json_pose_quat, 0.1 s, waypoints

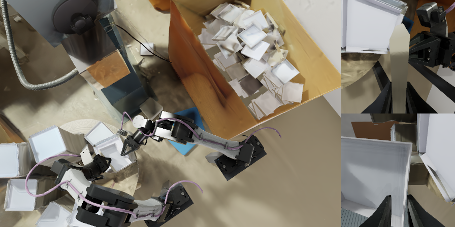R 284 239 176, -25 95 -16, 3 -16 -99, 18. L 279 302 272, 7 -45 -89, 15 -88 46, 15. Camera 146 71 1319, 16 -10 -98, -54 -84 0
{"right": {"position": [0.284, 0.239, 0.176], "rotation": [0.642, -0.756, -0.094, 0.086], "gripper": 0.018}, "left": {"position": [0.279, 0.302, 0.272], "rotation": [0.234, 0.969, 0.079, 0.015], "gripper": 0.015}}

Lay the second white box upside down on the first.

{"right": {"position": [0.296, 0.183, 0.198], "rotation": [0.636, -0.761, -0.086, 0.096]}, "left": {"position": [0.282, 0.308, 0.275], "rotation": [0.212, 0.975, 0.066, 0.021], "gripper": 0.013}}
